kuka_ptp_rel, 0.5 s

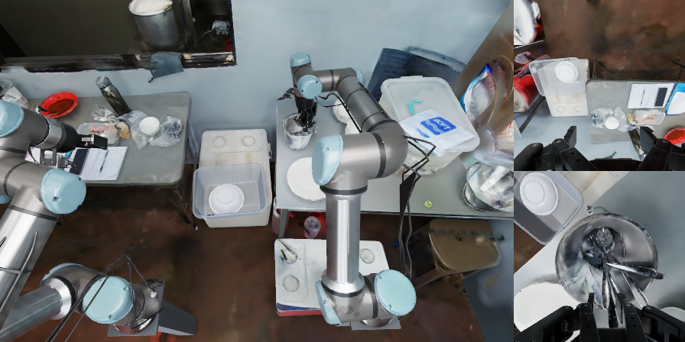R joints 95 -50 62 -90 -101 139, 690 -252 141, -18 -20 -96, 74 -68 0, 33. L joints 72 -125 112 -104 -81 -15, 382 461 424, 48 2 -88, 1 100 3, 88. Camera -133 -27 1054, 55 0 -84, -2 -100 -2

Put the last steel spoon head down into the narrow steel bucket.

R: PTP_REL {A1 0.09, A2 0.01, A3 -1.02, A4 1.06, A5 -0.11, A6 0.12}
R: GRIP(33.7)
